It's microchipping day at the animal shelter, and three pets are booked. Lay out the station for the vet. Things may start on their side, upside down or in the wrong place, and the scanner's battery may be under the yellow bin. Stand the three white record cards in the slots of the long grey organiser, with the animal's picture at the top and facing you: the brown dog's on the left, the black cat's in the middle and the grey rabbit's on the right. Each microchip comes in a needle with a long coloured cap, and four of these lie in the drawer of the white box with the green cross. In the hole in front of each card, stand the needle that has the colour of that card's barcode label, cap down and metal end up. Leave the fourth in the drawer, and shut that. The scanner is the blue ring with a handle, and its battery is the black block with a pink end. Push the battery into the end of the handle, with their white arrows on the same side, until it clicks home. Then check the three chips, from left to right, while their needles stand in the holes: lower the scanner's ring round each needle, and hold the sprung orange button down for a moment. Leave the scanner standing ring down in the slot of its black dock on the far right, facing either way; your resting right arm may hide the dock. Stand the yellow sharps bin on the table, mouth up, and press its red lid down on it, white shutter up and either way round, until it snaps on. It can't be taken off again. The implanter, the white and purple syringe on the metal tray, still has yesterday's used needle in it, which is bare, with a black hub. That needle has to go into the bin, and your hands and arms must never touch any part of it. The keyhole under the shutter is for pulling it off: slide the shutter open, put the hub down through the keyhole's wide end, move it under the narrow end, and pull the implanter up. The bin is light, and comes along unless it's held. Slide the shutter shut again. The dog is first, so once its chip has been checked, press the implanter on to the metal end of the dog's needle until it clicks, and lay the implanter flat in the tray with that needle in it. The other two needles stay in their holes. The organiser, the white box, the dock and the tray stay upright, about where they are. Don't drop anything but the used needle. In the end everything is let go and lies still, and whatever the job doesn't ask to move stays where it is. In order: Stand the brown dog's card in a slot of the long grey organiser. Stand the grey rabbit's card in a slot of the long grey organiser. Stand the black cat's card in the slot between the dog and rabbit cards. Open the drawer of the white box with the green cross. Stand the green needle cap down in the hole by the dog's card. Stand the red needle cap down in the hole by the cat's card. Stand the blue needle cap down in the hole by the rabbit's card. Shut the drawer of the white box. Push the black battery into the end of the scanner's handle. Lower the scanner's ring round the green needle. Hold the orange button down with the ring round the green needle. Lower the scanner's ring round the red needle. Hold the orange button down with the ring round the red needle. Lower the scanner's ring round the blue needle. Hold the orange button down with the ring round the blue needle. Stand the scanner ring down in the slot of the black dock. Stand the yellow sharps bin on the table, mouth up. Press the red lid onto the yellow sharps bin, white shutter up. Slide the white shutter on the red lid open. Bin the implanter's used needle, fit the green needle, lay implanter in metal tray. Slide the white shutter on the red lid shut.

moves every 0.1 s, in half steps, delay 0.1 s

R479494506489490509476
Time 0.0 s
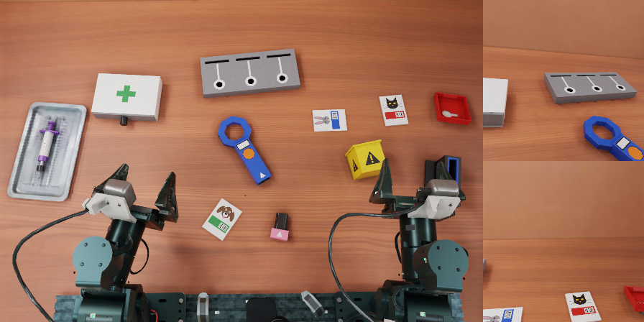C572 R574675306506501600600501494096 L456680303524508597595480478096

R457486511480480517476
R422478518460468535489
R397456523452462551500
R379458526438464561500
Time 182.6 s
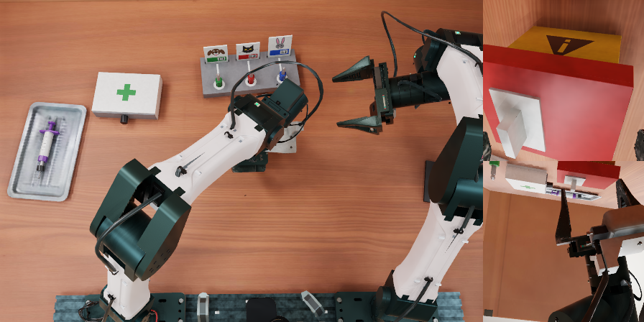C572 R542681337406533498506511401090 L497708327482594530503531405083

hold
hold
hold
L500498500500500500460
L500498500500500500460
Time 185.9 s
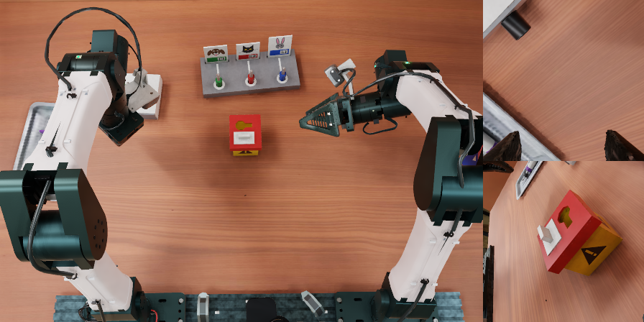C572 R528698336407535496523569568094 L426700329481598500580515442050

R464500480623454507500 L350528504498440480500
R461502481620454507500 L351528505500440482500
R456504481593464505500 L371524507501446483500
R456504484570472504500 L390520506503452484500
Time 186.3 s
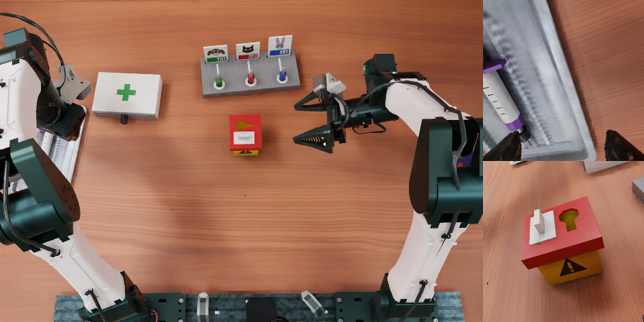C572 R523702335407535497504520598094 L398705329490599493596507472050

R462498486543482502500 L424514506503464487500
R469492490526490504500 L450510507502472488500
R479488490516496503500 L473504504501480490500
R488486487507498501500 L485504506502486491500
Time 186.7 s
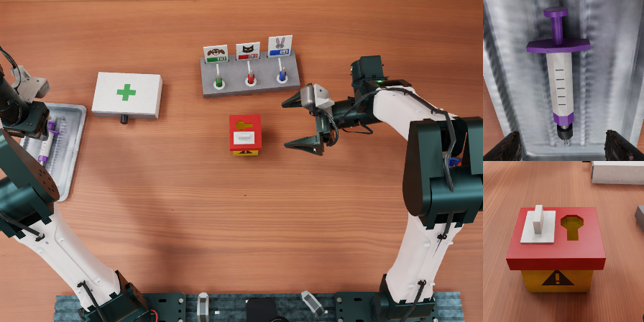C572 R519705336406535497497501600094 L385707329497600491599502490050

R489482485 L495502503502492494500
R490480487 L503502503502496494500
R490480487 L503500500
R490480487
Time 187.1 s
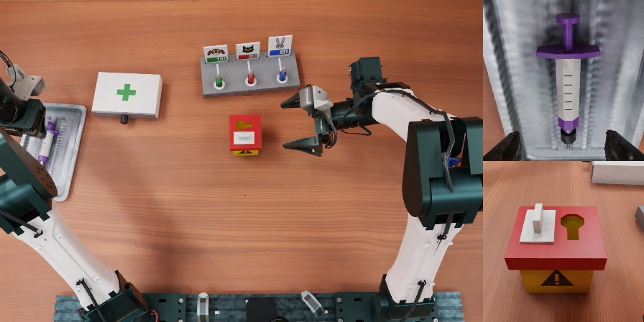C572 R519704335406535497498502600094 L385707330498600491600501492050

R492484491
R495492496
hold
hold
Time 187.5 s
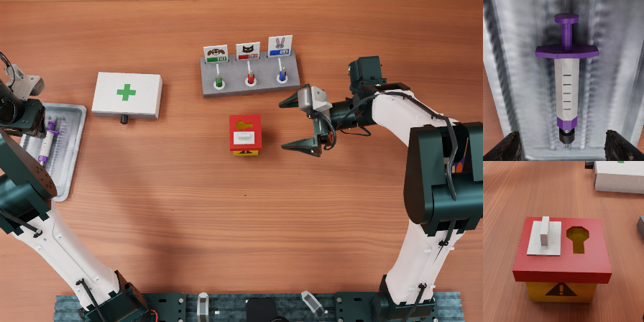C572 R518702334406535497497500600094 L385707330500600491600500492050

hold
hold
hold
R488516498497498500500 L504518493499500502486
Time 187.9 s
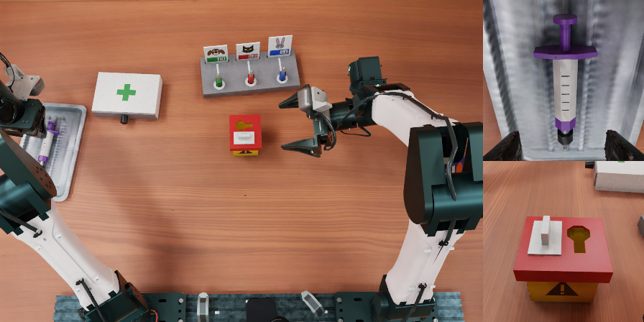C572 R518702334406535497497500600094 L385707330500600492600499493050

R477532496 L508536488497500500486
R468540494494498500500 L510552482496500499493
R465546492487500500500 L509552484
R465546492486502498500 L505544488
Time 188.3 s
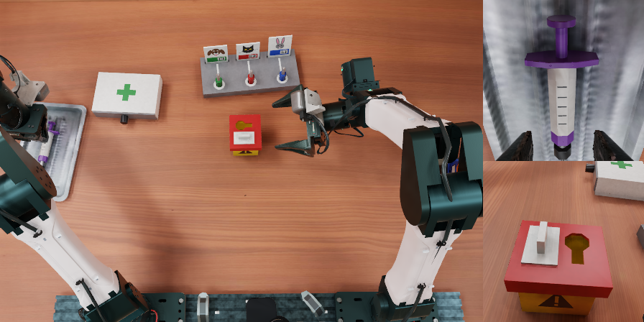C572 R514703334406534497495494600094 L386713329501600491600499493037

R467548490481502497500 L505538488
R467548490480502496500 L503538487
R468548494481504494500 L503540487
R474546496484506494500 L503538487498502499500
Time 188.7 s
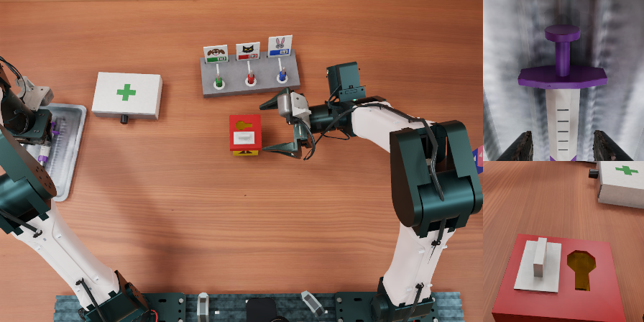C572 R507705334405532496494493600094 L386718329500600492600499493037

R480544499482506493500 L503536490
R493542499482506493500 L506528487
R500540500484506494500 L506520490
R503536500488504495500 L508516488
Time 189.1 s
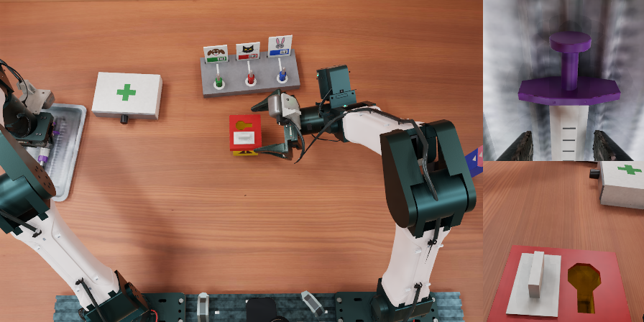C572 R503706334405532497495496600094 L385721329500600493600500494037

R504536498488504495500 L506514490
R503536500491502495500 L508516491
R504536498491502495500 L508516491
R503528500494502495500 L505512491
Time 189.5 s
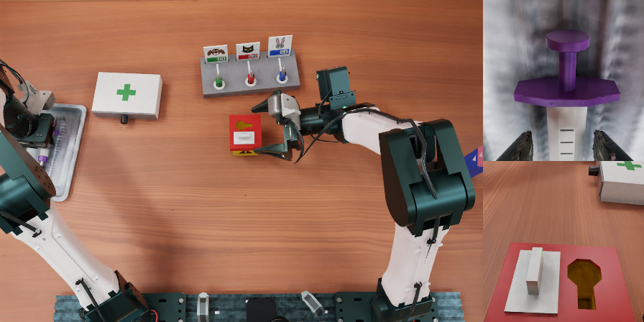C572 R504709334406533496496499600094 L386722328500600492600499494037

R502514501 L504506495
R502504501
hold
hold
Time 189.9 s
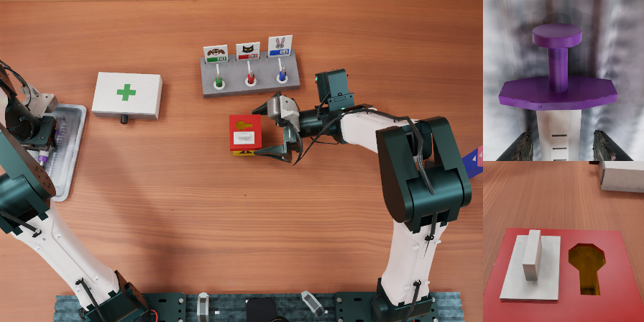C572 R504711334406534497497500600094 L386723328501600491600499493037

hold
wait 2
R500500500500500500471 L500498500500500503472
R500500500500500500471 L500500500500500503472
R500500500500500500486 L504500498498498499487
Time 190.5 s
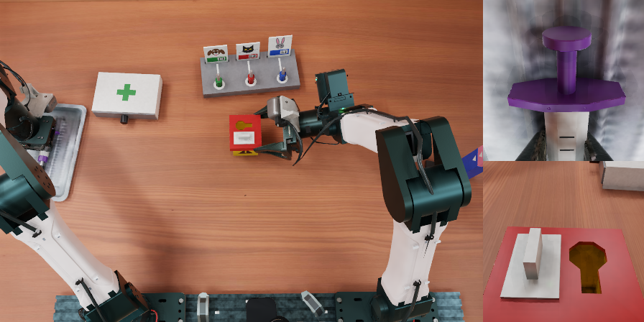C572 R504711334406535497497501600078 L385723328500600492600500493017

R500498500500500500489 L504498495498498499492
R500500500500500500489 L503498497498498499492
R500500500500500500489 L503498497500500500492
R500502500 L500478503
R500504500 L499460504503500503490
L499436504
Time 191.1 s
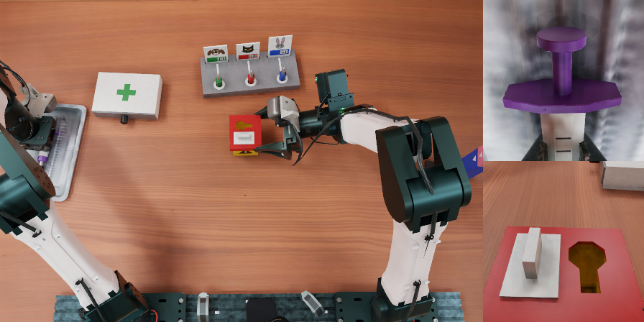C572 R504711334406535497497501600078 L386723327501600490600499493017

L496412507505500504490
L508404512512502505490
L517406520522504505490
L563414519537510497490
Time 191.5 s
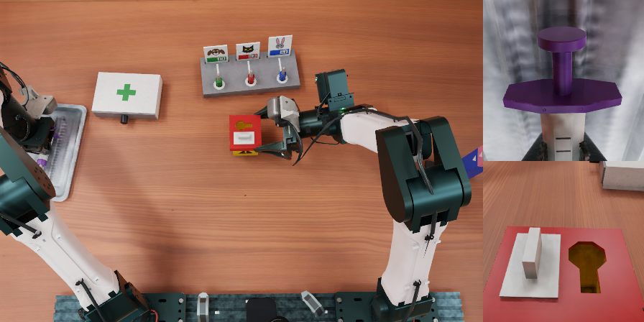C572 R504711334406535497497501600078 L388716325503599488600496493017

L605428515547518485490
L644432525560528472490
L667432531571538463490
L683430537574546455490
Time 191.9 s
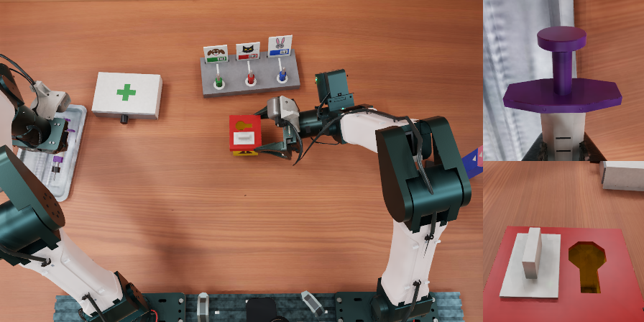C572 R504711334406534497497501600078 L404710324510599508598491484017

L692426539575552448490
L698424539573558444490
L702422534572562440490
L704418528569566437490
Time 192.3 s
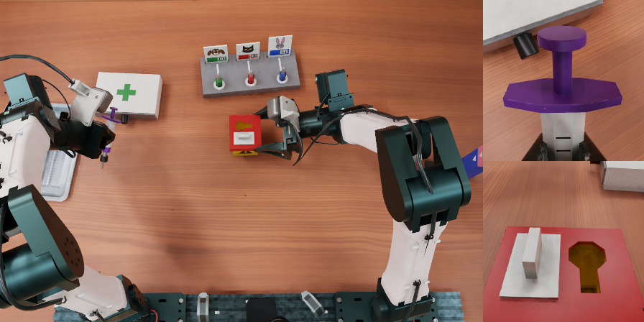C572 R504711334406534496496501600078 L435703330542582538585480451017

L705414524566570435490
L704408518563574435490
L702404511560578433490
L692410505553580435490
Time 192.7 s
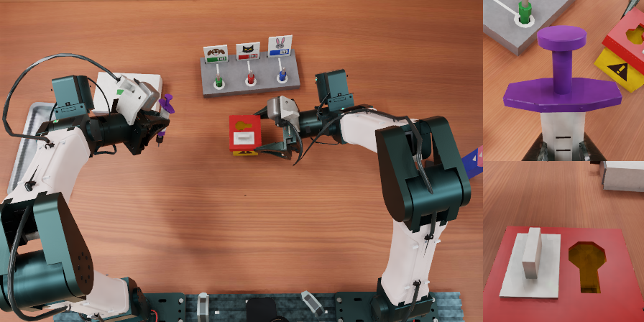C572 R504711334406534496496501600078 L467693336576550541555484418017

L680424495542580438490
L644432491531570448490
L613428493525560455490
L572442498520544464490
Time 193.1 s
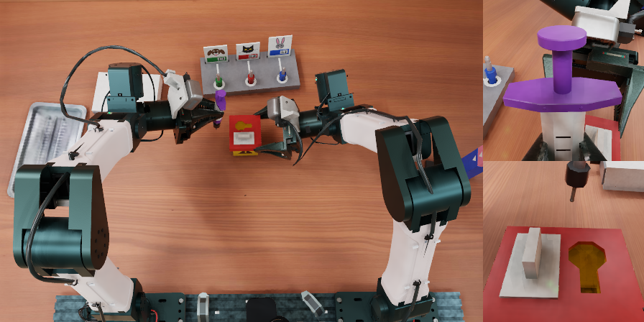C572 R504711334406534496496501600078 L492687336596522516518493402017

L548464499513532475490
L527496496504522483490
L516514503505514488490
L512516505504510493490
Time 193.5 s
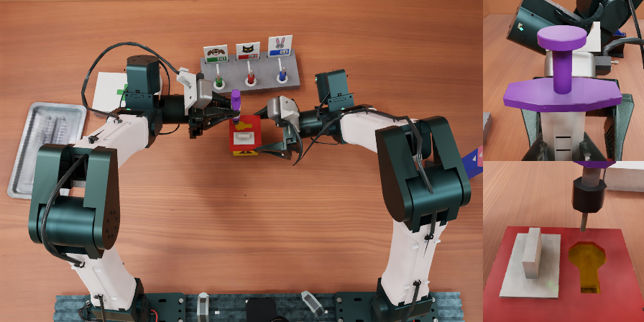C572 R504711334406534496496501600078 L496687336599512507507498400017

L508520499501506496490
L508516499503506497490
L507516498503506497490
L507510498503506497490
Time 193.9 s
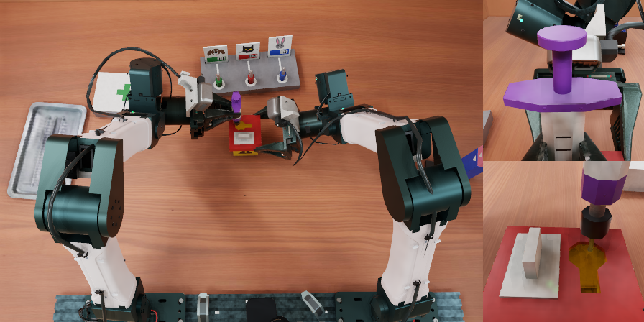C572 R504711334406534496496501600078 L497692337599511506506498400017

L507502498503506497490
L507494498504506495490
L507494498505506497490
L507496498503506497490
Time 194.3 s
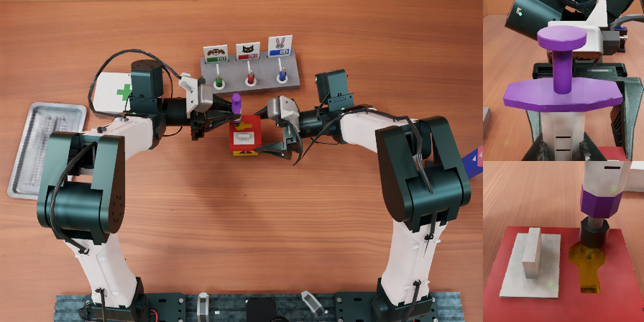C572 R504711334406534496496501600078 L497692337599510506506500400017

L507496498
L507494498
L506492500
L503492503
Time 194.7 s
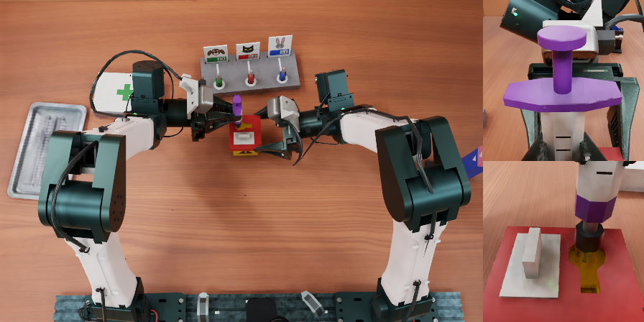C572 R504711334406534496496501600078 L497693336599510504504499400018

L502492504
L502494507
L500494506
L500496506
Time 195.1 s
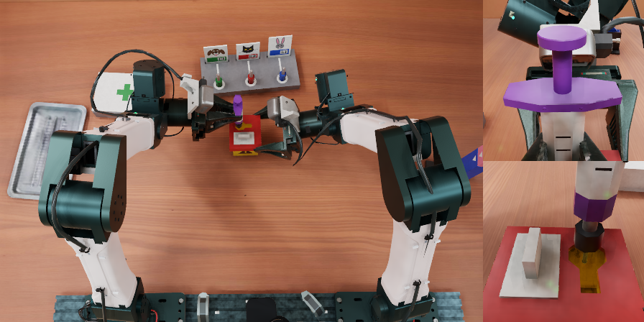C572 R504711334406534496496501600078 L498692336600509503503500400018

hold
hold
hold
hold
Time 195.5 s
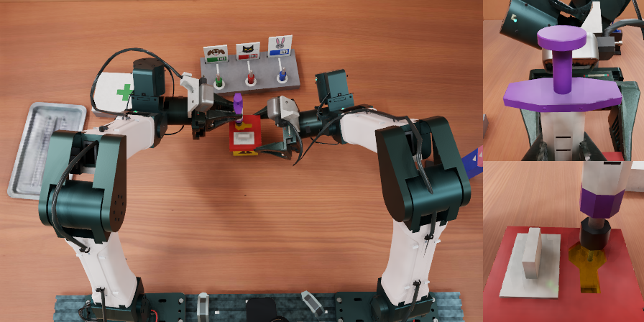C572 R504711334406534496496501600078 L498692337600509503503500400018

L504504498
L510506495
L510506495
L505510494493500502490
L501514493492498501490
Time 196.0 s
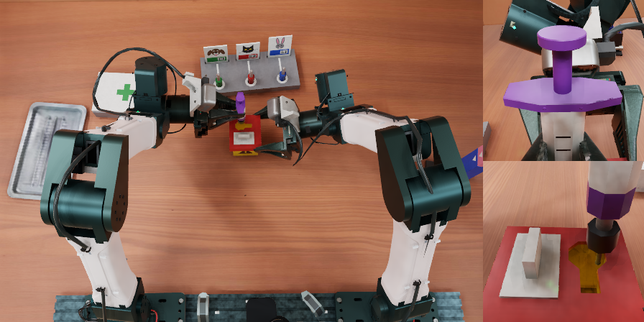C572 R504711334406534496496501600078 L499691337600509502502503400017

L498512496
L498510496
L499512492490498502490
L499512492493498502490
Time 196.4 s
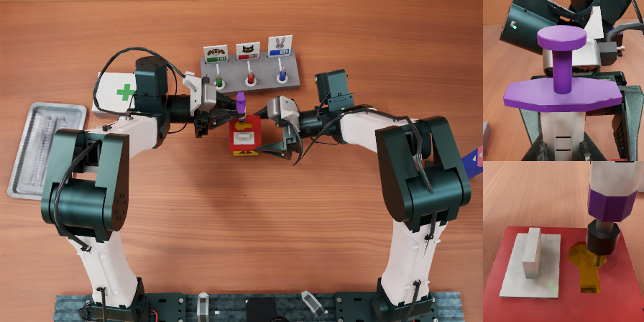C572 R504711334406534496496501600078 L499691337600508502502502400018

L500510494
L500506497
hold
hold
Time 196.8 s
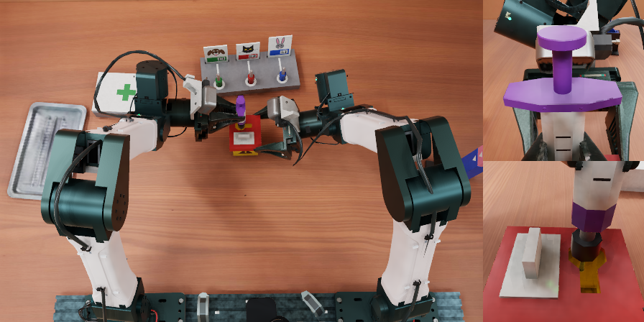C572 R504711334406534496496501600078 L499693336600509502502499400018

hold
hold
hold
hold
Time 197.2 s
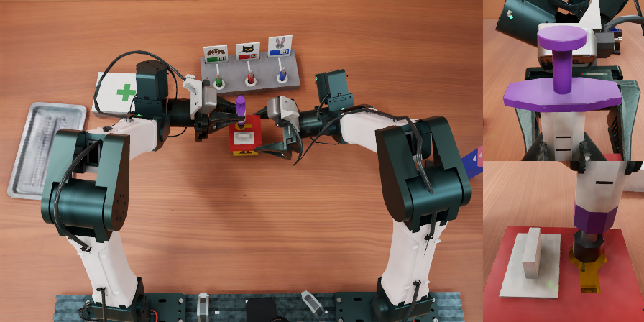C572 R504711334406534496496501600078 L499693336600509503503500400018

L497502500
L496508502497500500490
L493512502
L493518502494500500490
L493524505
L494526508
L495528509
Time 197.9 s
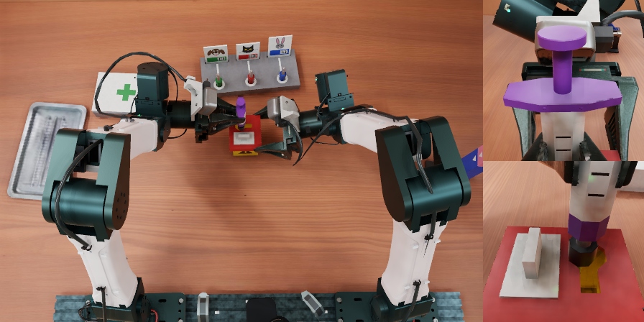C572 R504711334406534496496501600078 L499694336600509502502498400018

L494532510
L494532510
L494532510496496502490
L495532512496496502490
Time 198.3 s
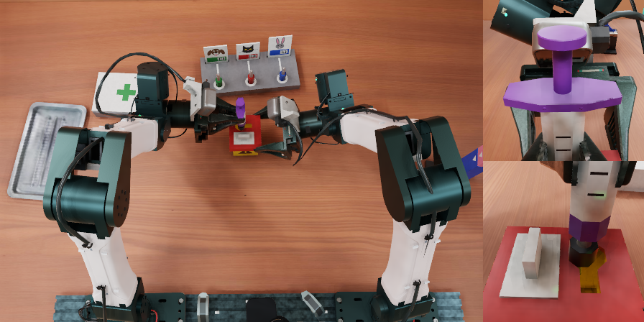C572 R504711334406534496496501600078 L499695336600508501501500400018

L495528509495496503490
L493512505
L493504505
L495500506
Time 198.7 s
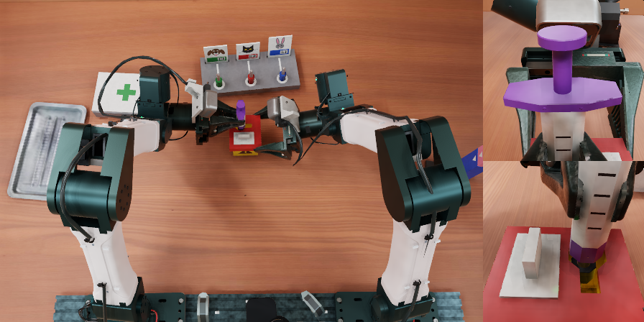C572 R504711334406534496496501600078 L499698336600509502502497400018

L498500506
L499500504
L499498504
L499498504
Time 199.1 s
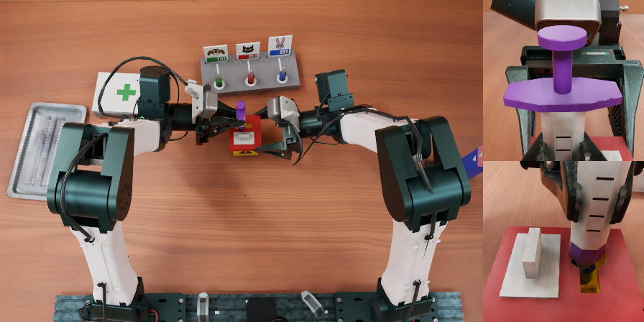C572 R504711334406534496496501600078 L499699336600510502502497400018

L499496504
L499496504
L500496503
hold
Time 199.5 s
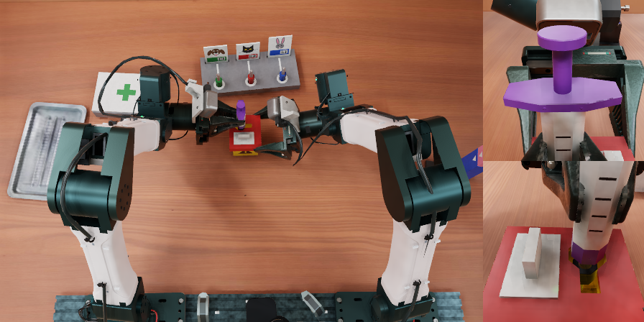C572 R504711334406534496496501600078 L499698336600510502502498400018

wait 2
L508500499
L518502497
L522504495
L525510489489502501490
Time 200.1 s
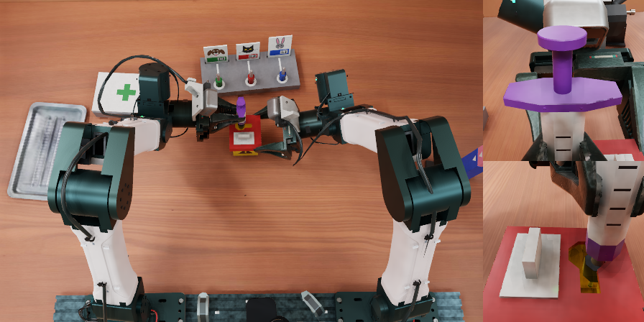C572 R504711334406534497497500600078 L499697338600509503503502400018

L527510489489502501490
L532508490493502502490
L529508488493502502490
R497502497 L526508488
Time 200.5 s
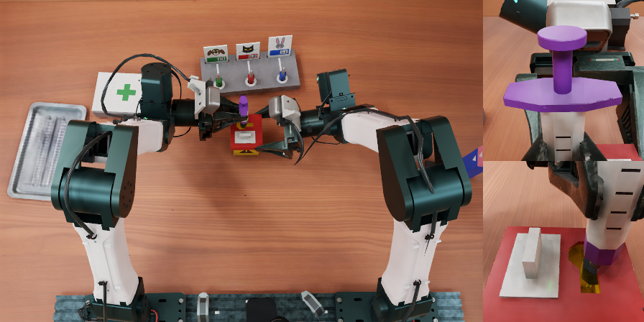C572 R504711334406534497497501600078 L501697338600508503503499400018

R495502496 L522508490
R495502496 L520508488
R495502496 L520508488
R495502496 L520508488
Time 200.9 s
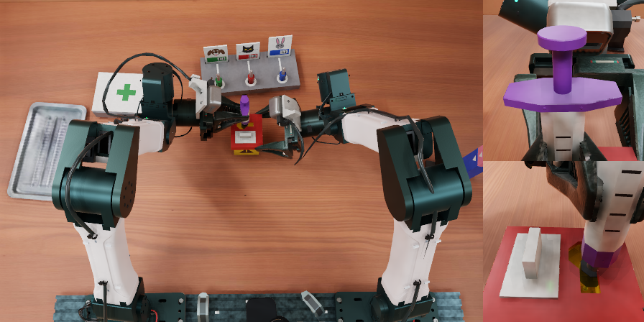C572 R505711334406534497497501600078 L501697338600508503503497400018

R495502496 L516510490
R493502496 L516510490
R493502496 L515508492
R493502496 L506508492
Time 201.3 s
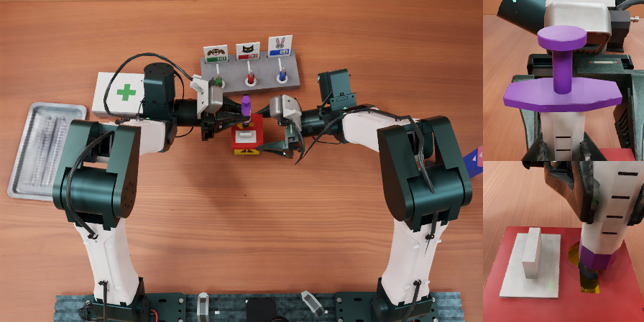C572 R505711334406534498498501600078 L502697338600508502503497400018

R493502496 L500508494500498503490
R493502496 L495506496
R493502496 L490504497500500500490
R493502496 L484502497
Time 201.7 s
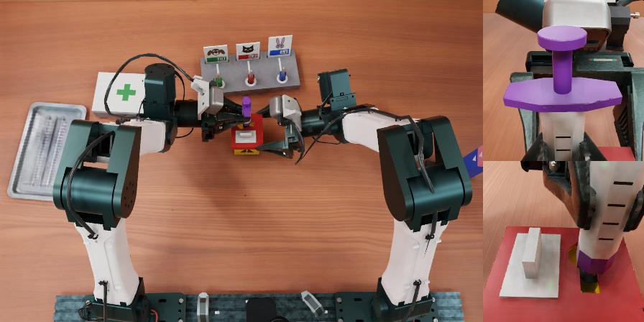C572 R505711334406534498498500600078 L502698338600509502503497400017

R494502495 L481500497
R494500495 L484496497
R494502495 L486492498505502497490
R494502495 L487492500
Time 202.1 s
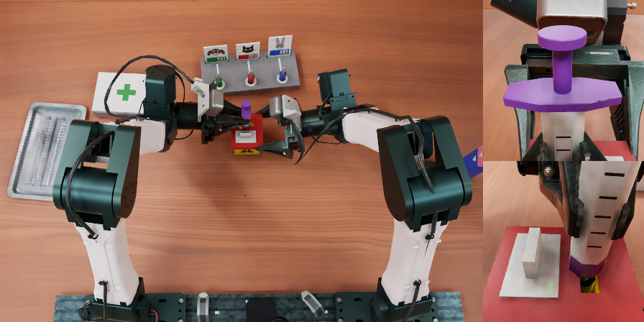C572 R505711334406534498498500600078 L501699337600510502502496400018

R494502495 L489492501
R494502495 L490492499
R494502495 L490492499
R494502495 L491492498
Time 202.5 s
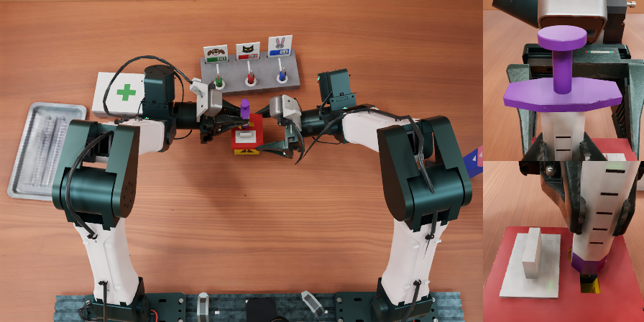C572 R505711334406534498498500600078 L500699337600510502503497400018

R494502495 L494492498
R494502495 L498494499
R494502495 L500494500
R494500495 L500494500
